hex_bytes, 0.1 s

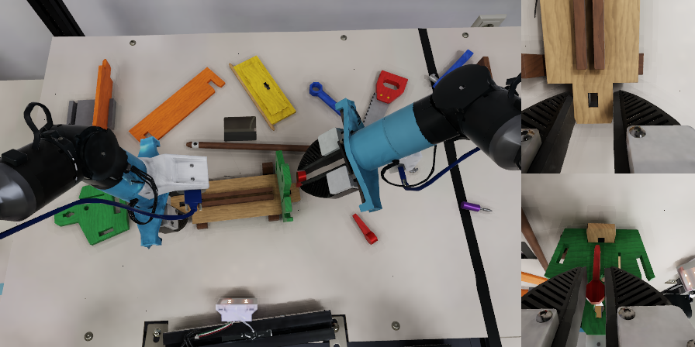R 75 535 189, -64 76 -8, 14 1 -99, 15. L -137 601 160, 25 97 1, 12 -2 -99, 32. Camera 619, 0 94 34, 100 0 0

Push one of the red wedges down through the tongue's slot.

80C80B8247FE7E5822FFF800800800800800800FFF
